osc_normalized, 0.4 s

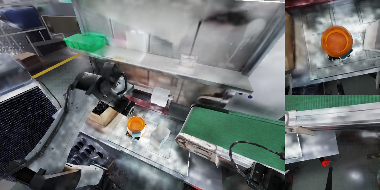R 281 -270 311, 46 1 -89, 1 -100 -1, 98. L 274 281 314, 47 2 -88, 1 -100 -1, 98. Camera 26 11 731, 61 39 -69, 55 -84 1

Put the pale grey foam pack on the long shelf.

[0.000, 0.000, 0.000, 0.000, 0.000, 0.000, -1.00, 0.096, -0.140, -0.090, 0.031, -0.194, 0.179, -1.00]
